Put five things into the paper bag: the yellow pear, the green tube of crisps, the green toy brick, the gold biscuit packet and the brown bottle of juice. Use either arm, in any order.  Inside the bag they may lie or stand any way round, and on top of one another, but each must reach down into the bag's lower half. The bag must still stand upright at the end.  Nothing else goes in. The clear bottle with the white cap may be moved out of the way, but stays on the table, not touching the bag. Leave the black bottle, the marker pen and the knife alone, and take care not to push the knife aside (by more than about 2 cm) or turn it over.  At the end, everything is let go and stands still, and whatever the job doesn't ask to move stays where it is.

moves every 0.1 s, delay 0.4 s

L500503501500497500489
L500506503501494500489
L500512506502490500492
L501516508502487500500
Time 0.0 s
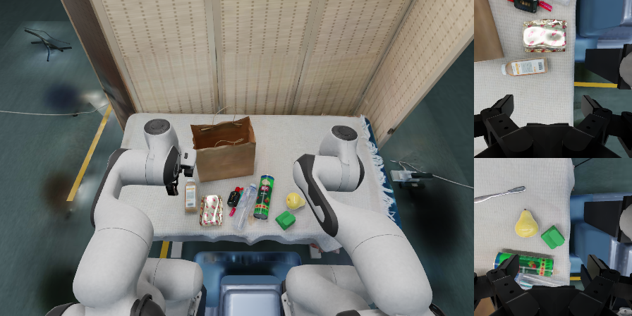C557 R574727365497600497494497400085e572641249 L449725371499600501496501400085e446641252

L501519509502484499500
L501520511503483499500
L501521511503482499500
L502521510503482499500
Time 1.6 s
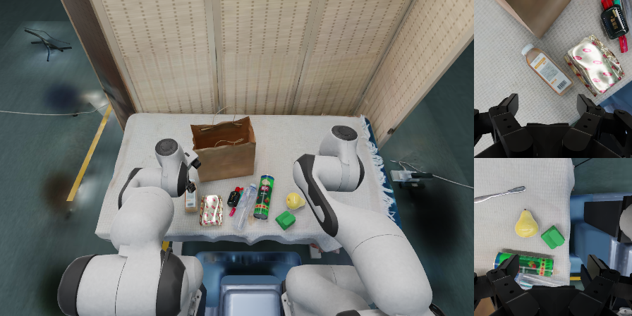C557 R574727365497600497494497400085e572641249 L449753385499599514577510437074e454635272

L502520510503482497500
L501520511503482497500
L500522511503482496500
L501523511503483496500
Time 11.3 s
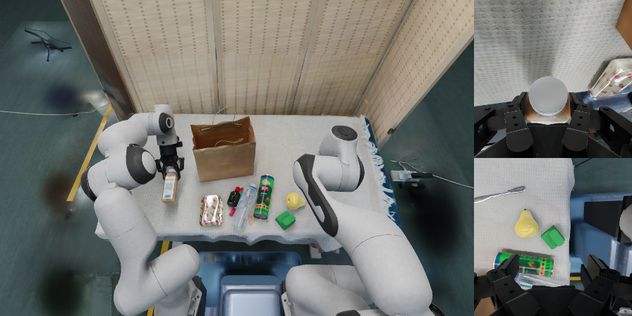C557 R574727365497600497494497400085e572641249 L430775405510570429598483497051e419669349

L510459504507513488490
L513459505506514489490
L516460505506514490490
L519461507505515492490
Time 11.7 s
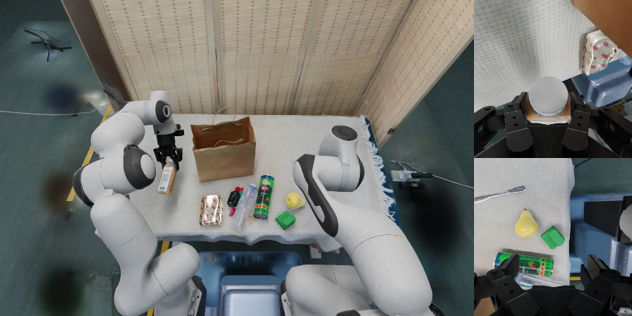C557 R574727365497600497494497400085e572641249 L432758407510576435591467476051e422659341

L520461507505516492490
L520462507505516492490
L521464508505516493490
L522465507504517493490e515495498
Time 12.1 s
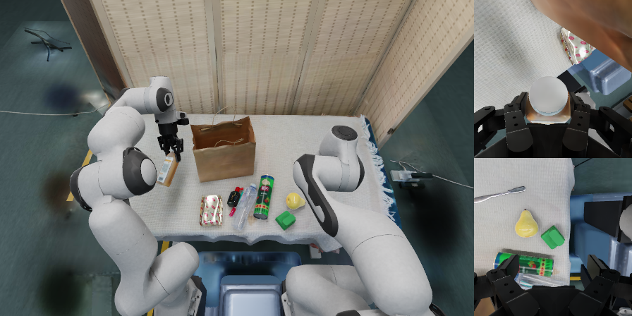C557 R574727365497600497494497400085e572641249 L438742410509580441578458454051e426652336

L523466508503517494490e515498501
L523467509503517494490
L523468509503517494490
L521471509503517494490
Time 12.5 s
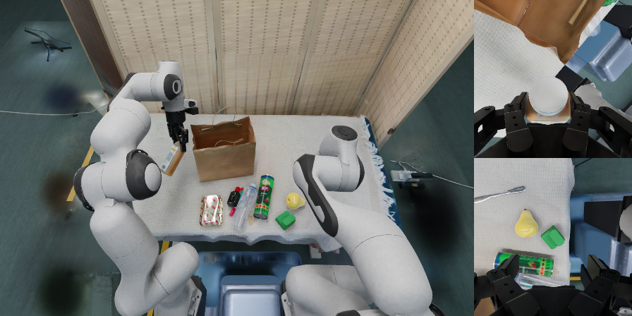C557 R574727365497600497494497400085e572641249 L447727413504584446559455433051e430649333

L522473509503518494490
L522476509502517495490
L521478509502516495490
L517484507501514495490
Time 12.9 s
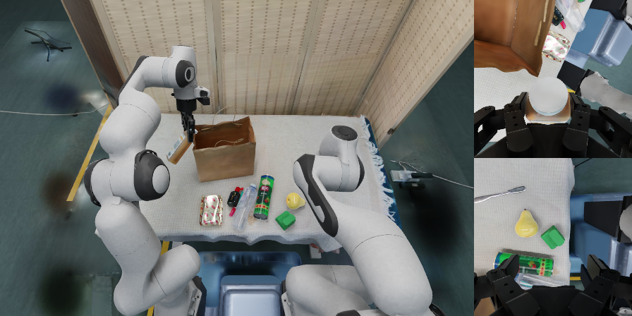C557 R574727365497600497494497400085e572641249 L457714417498587451535454418051e435649335

L513487506501512496490
L505493503500506498490
L501497502
L498499500
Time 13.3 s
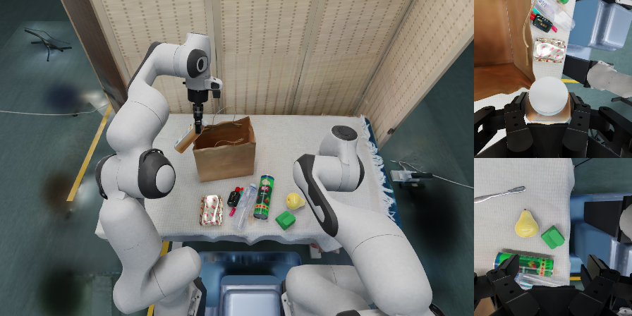C557 R574727365497600497494497400085e572641249 L467705421494589455510456411051e439651338

L498498500
L500498499
L500498499
L499498499
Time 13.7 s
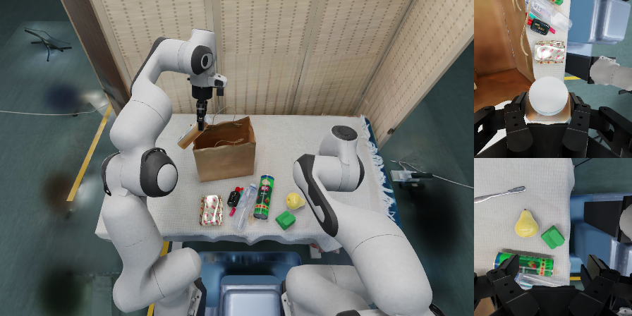C557 R574727365497600497494497400085e572641249 L469703422493590456502456410051e440653340

L499498499
L499498499
L500498499
L500497500
L500498500
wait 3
L503497501501503499490
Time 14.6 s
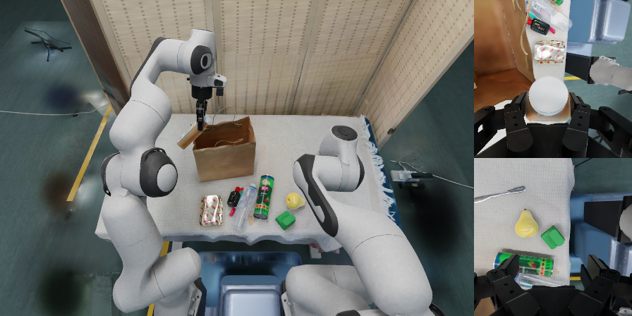C557 R574727365497600497494497400085e572641249 L469703422493590456502456410051e440653340

L507496503501507498490
L512495505501511497490
L515495507501514496490
L516498508501515495490
L514499507501515495490
L513504506501515495490
L513507507502515494490
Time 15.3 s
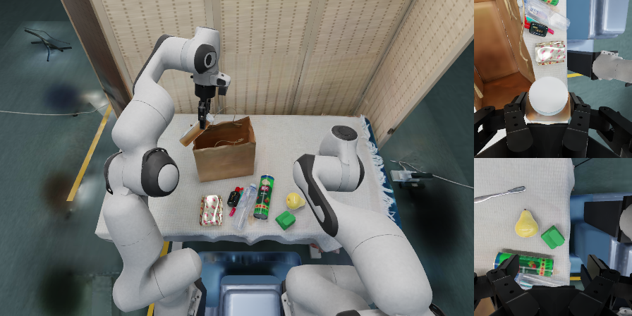C557 R574727365497600497494497400085e572641249 L473701423491590458489457410051e441654341

L512512507502515494490
L510515506501515494490
L507520506501515494490
L505522506502515494490
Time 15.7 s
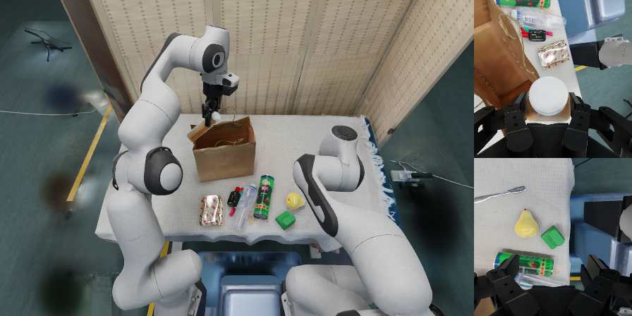C557 R574727365497600497494497400085e572641249 L479702426489592462466461415051e443656344

L501525505502515495490
L500526504501515495490
L498529504501515495490
L496532504501515494490e492496495
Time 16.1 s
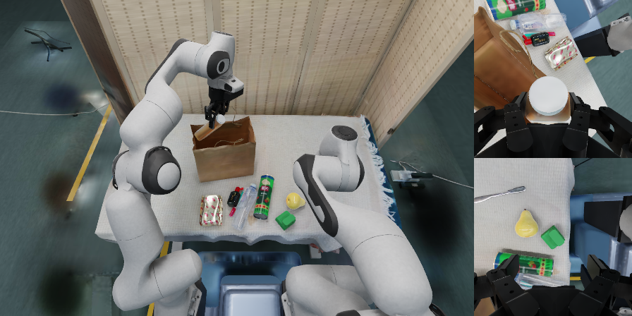C557 R574727365497600497494497400085e572641249 L484709429490593466444466425051e442656344

L494534503502515494490e491495494
L493534502502515495490
L495520500501509497490
L494521501501508498490
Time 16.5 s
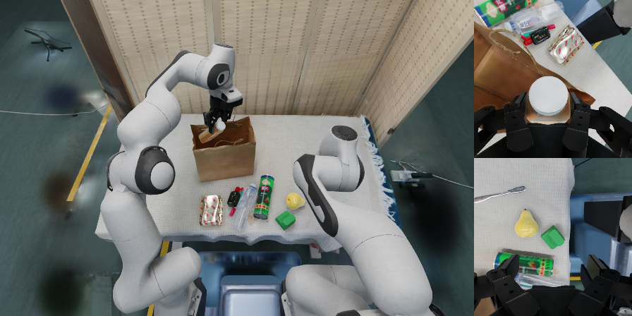C557 R574727365497600497494497400085e572641249 L483720430490595469426472439051e438656344

L494526503501512496490
L494526502501510497490
L493528502501509497490
L492526503502511497490
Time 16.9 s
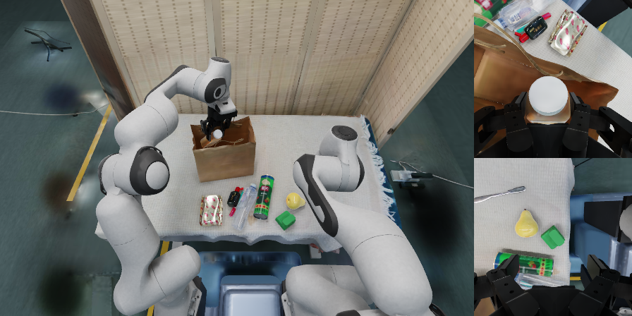C557 R574727365497600497494497400085e572641249 L481732431491596472414478453051e435655342

L494527501501510497490
L494532501500508497490
L494530503501508497490e496505504
L494530502501508498490e498503502
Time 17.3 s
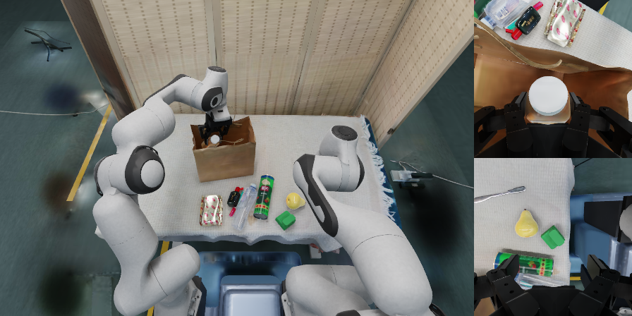C557 R574727365497600497494497400085e572641249 L478743432491596475407483467051e431657343

L497517500501505499490
L499512501
L500512502
L499517501500501499490
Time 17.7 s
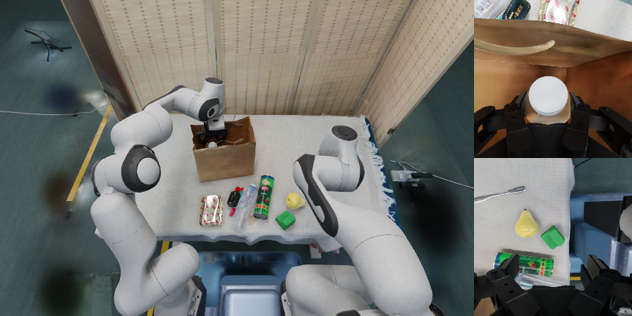C557 R574727365497600497494497400085e572641249 L476754432492597476403486478051e428659344

L500515501
L500508502
L500506501
L501507501
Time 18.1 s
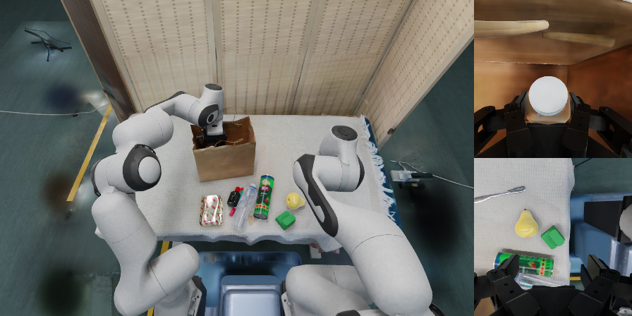C557 R574727365497600497494497400085e572641249 L474762431492597476402488482051e428661345

L500509501
L500508501
L500505501
L501503501501501500516
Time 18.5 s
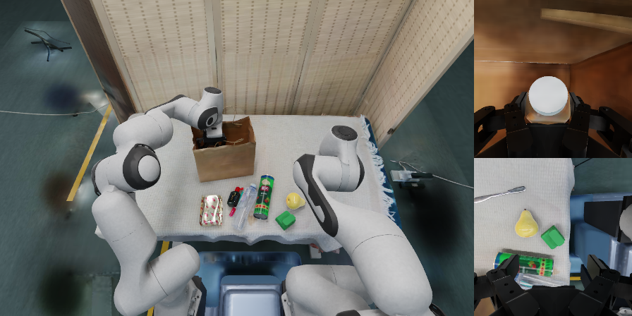C557 R574727365497600497494497400085e572641249 L474766432493597476402488483051e427662347

L501503501501501500516
L501502501501500500516
L500502500500500500510
hold
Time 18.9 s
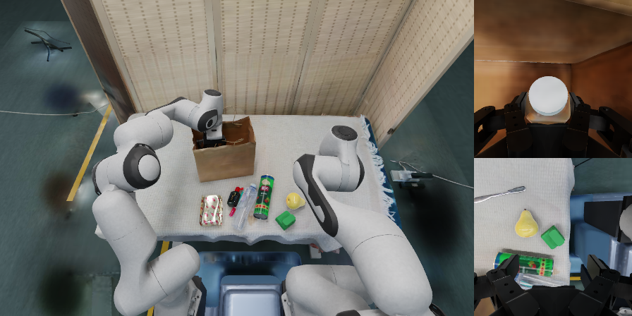C557 R574727365497600497494497400085e572641249 L474769432493597476402488483051e427663348

hold
hold
hold
hold
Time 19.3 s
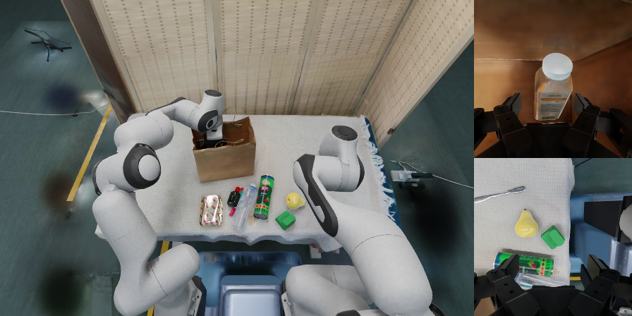C557 R574727365497600497494497400085e572641249 L474769432492597477402488483067e427663348

hold
hold
hold
L500491500
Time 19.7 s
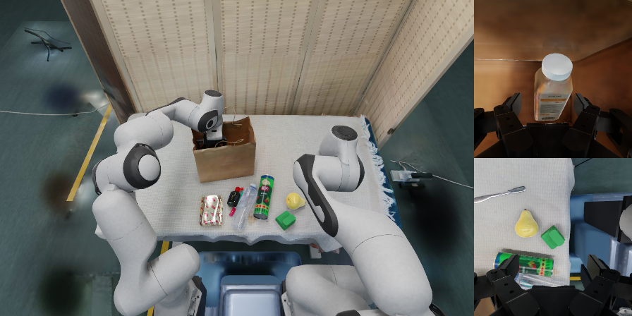C557 R574727365497600497494497400085e572641249 L474769432492597477402488483067e427663348

L500482500
L502465498
L503455497
L506448491501501499500
L507445486501501498500
L504446476501501496518
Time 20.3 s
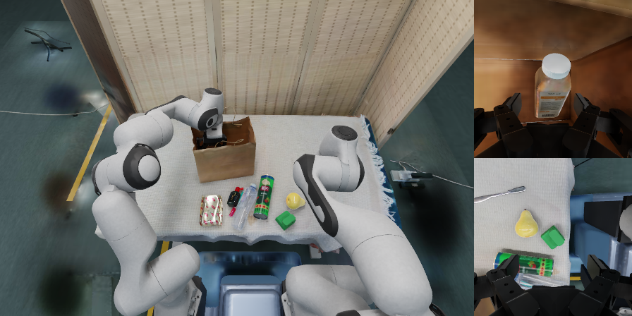C557 R574727365497600497494497400085e572641249 L474765432492597477402488483067e427661346

L502448473502501495518e513464453
L498466467503502496515e519464447
L498482464503503498506
L500493462503502498500
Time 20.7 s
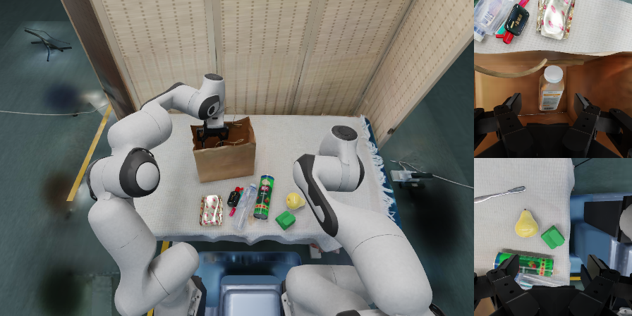C557 R574727365497600497494497400085e572641249 L477744429494598479402491484068e430652337

L499502470503502498500
L497507480
L502515479503501500500
L500519475503502497500
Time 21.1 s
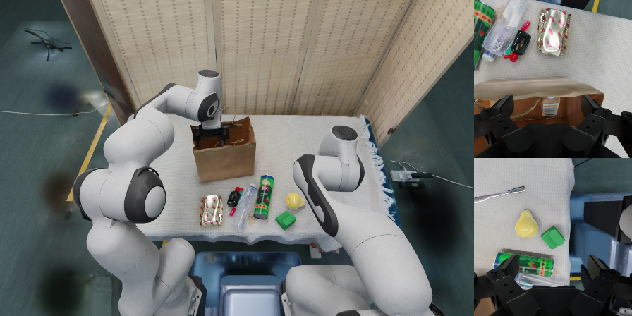C557 R574727365497600497494497400085e572641249 L478730416498599484401496487085e440640317

L494516481502501498500
L499519482502501500500
L501521482502502499500
L496529475503502499500
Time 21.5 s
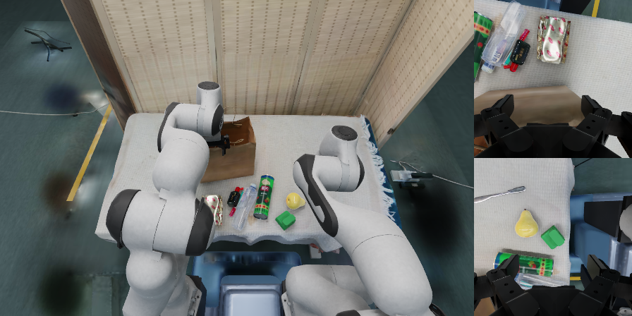C557 R574727365497600497494497400085e572641249 L479733408497599486401496490085e465636302

L498522482
L500519485502502499500
L499522484502502499500
L497531478503502499500
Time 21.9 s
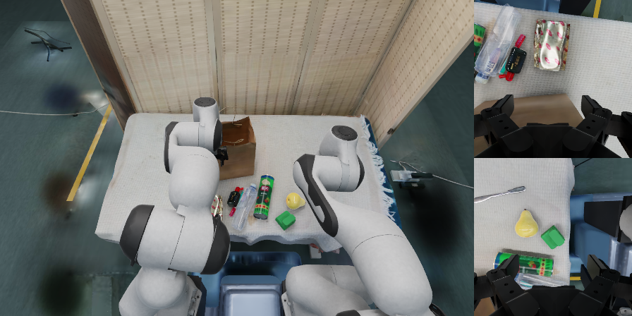C557 R574727365497600497494497400085e572641249 L477742398499599490400498492085e474638293

L499523484
L500519486502501500500
L499523485502501499500
L498533478502502499500e494498498
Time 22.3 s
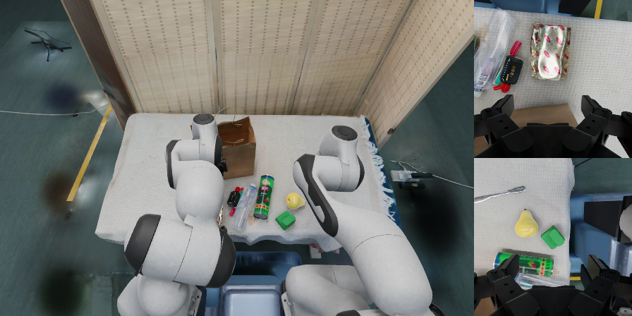C557 R574727365497600497494497400085e572641249 L476752391499600493400499495085e477638288

L499524484
L500521489502501499500
L500523489
L498531482502501500500
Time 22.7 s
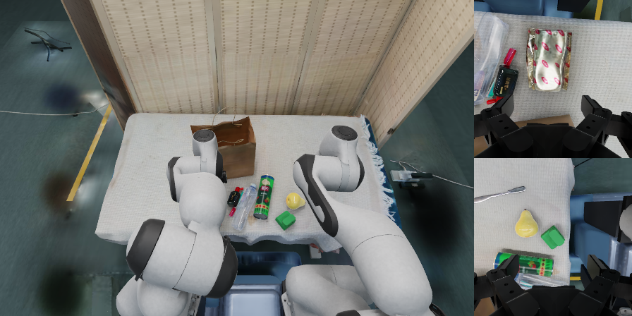C557 R574727365497600497494497400085e572641249 L476762384499600496400499498085e477639285

L499524486
L500517495
L501516498500501499500
L500516499
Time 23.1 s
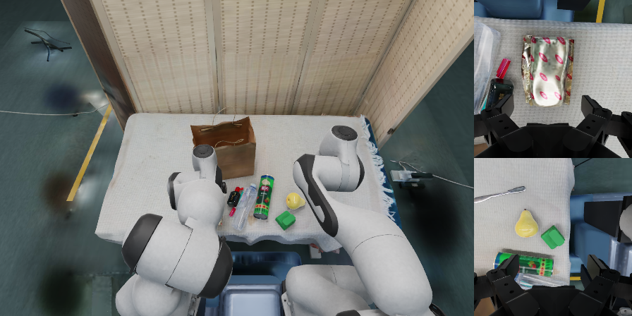C557 R574727365497600497494497400085e572641249 L476772378500600498400500499085e475638286

L499513498
L500509498
L500508498
L500508499
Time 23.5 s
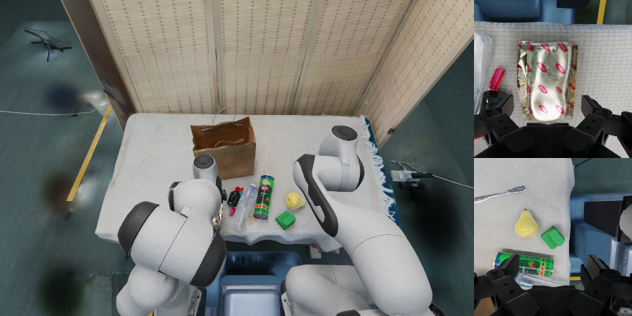C557 R574727365497600497494497400085e572641249 L476780376500600499400500501085e472637292

L499508499
L500508499
L500506498
L500503499
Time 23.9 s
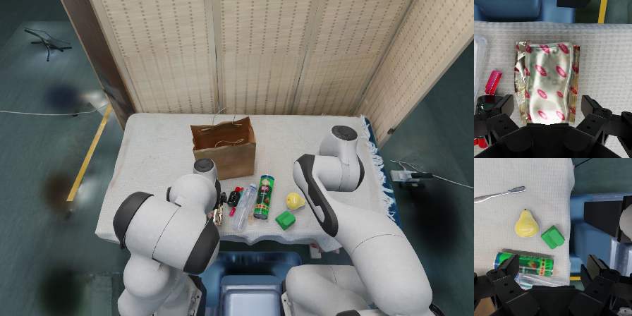C557 R574727365497600497494497400085e572641249 L476783375500600499400500501085e468636298

hold
hold
hold
L501507500501499492500
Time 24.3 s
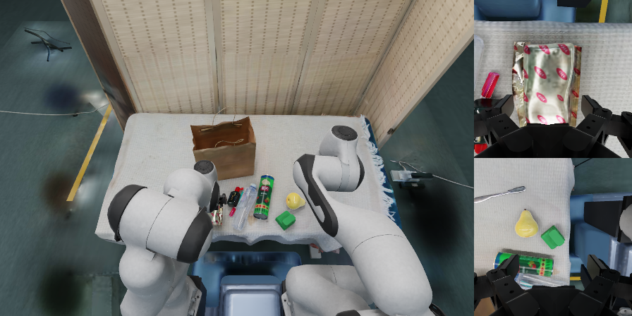C557 R574727365497600497494497400085e572641249 L476786375500600499400500501085e464636302

L502513499500499484500
L500518499500500489500
L497517499499500500500
L502512503501501509500
L505510501501500507500
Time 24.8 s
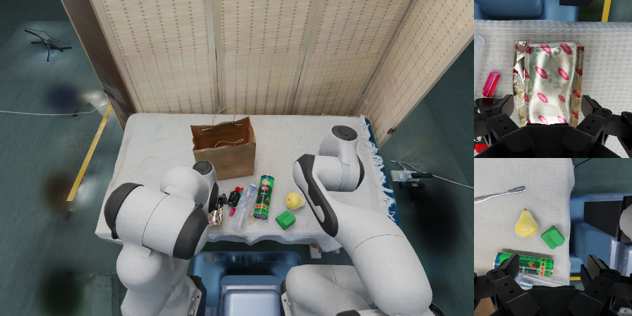C557 R574727365497600497494497400085e572641249 L477787375506600500400506501085e460636305

L495510500
L495508501500500502500
L500506501500500505500
L502507500500500506500
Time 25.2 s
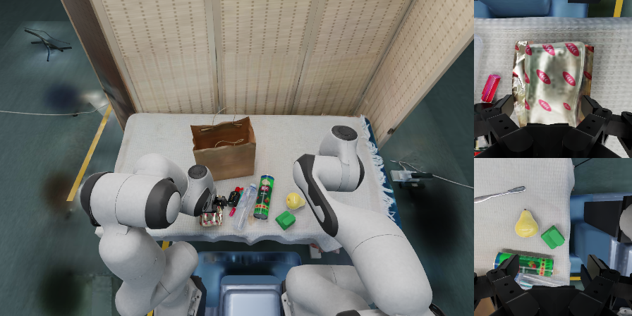C557 R574727365497600497494497400085e572641249 L477793374508600500400508501085e445638316

L500507501500500505500
L497506501500499502460
L498504500500499501460
L500502500500500500460
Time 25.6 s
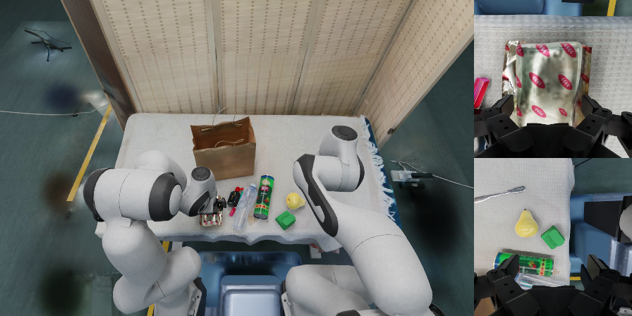C557 R574727365497600497494497400085e572641249 L476795374504600500400504501085e445640320

L500501500500500500460
L500501499499500500460
L500501499499500500460
L500501499499500500460
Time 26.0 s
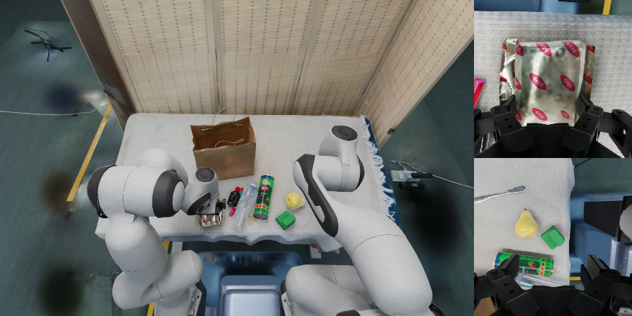C557 R574727365497600497494497400085e572641249 L476797375500600500400500500069e446641322

L500501499500500500460
hold
hold
hold
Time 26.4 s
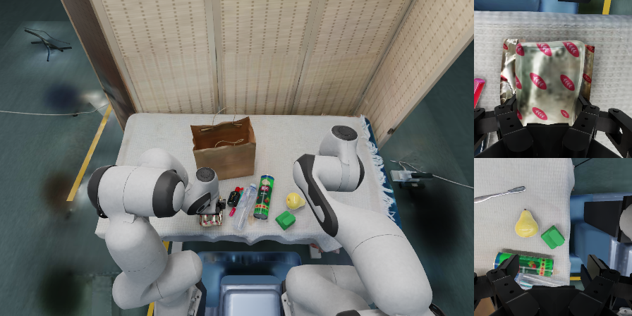C557 R574727365497600497494497400085e572641249 L476797375500600500400500500065e446641322

hold
L499496500500498500490
L498490501499497500490
L495488503500492500490
L492489506500488500490
L491495506500484500490
L489497508500481500490
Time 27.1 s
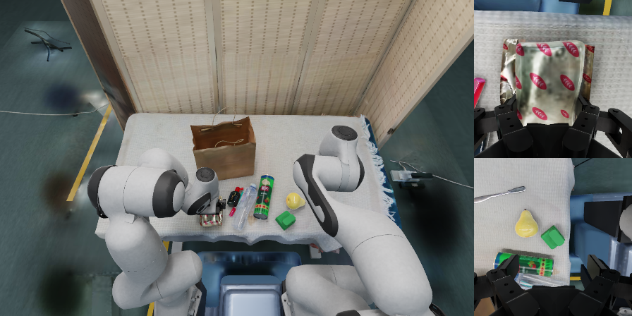C557 R574727365497600497494497400085e572641249 L476797375500600500400500499065e447640322

L489497510500481501490
L489497510500481501490
L490498509500481501490
L490499509500481500490
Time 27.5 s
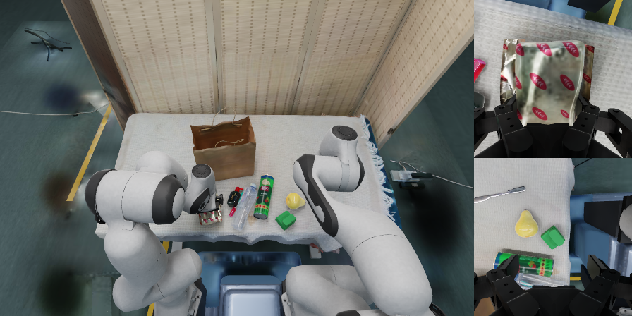C557 R574727365497600497494497400085e572641249 L473794376501600500402501478065e447639318

L490501508500483500490
L491501509500484500490
L493503507500487500490
L495505506500489500490
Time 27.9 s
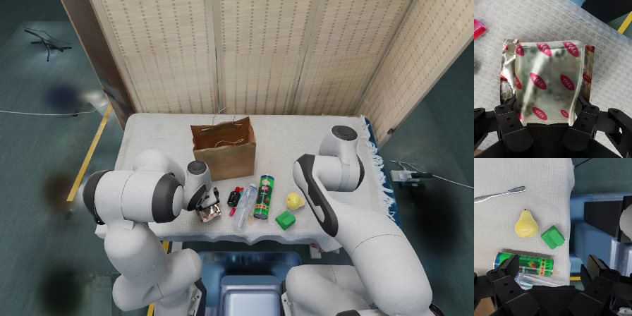C557 R574727365497600497494497400085e572641249 L468794380500600500413500451065e446639318

L497507504500493500490
L498508504
L500505503501499501519
L500503502501499501519
